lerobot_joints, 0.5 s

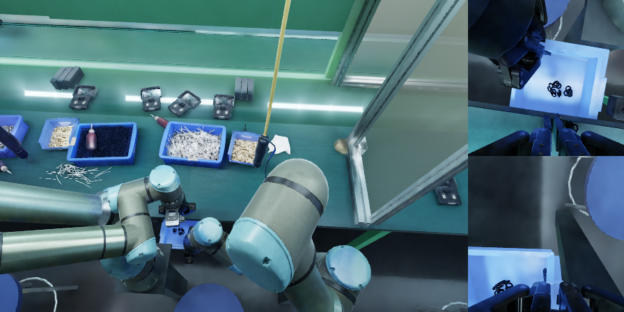R joints 150 -60 139 -188 -82 -29, 83 181 -57, 3 34 -94, -100 0 -3, 7. L joints 23 -126 163 -128 -90 -75, 184 208 15, -1 1 -100, -14 99 1, 6. Camera -140 8 1002, 51 1 -86, 5 -100 1
{"right_j1.pos": 149.8, "right_j2.pos": -60.5, "right_j3.pos": 139.2, "right_j4.pos": -187.8, "right_j5.pos": -82.1, "right_j6.pos": -28.5, "right_grip.pos": 8, "left_j1.pos": 22.5, "left_j2.pos": -126.1, "left_j3.pos": 163.3, "left_j4.pos": -127.8, "left_j5.pos": -90.3, "left_j6.pos": -74.9, "left_grip.pos": 7}

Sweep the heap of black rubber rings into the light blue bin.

{"right_j1.pos": 149.8, "right_j2.pos": -60.5, "right_j3.pos": 139.2, "right_j4.pos": -187.8, "right_j5.pos": -82.1, "right_j6.pos": -28.5, "right_grip.pos": 0, "left_j1.pos": 27.2, "left_j2.pos": -126.7, "left_j3.pos": 159.4, "left_j4.pos": -123.2, "left_j5.pos": -90.4, "left_j6.pos": -70.2, "left_grip.pos": 8}
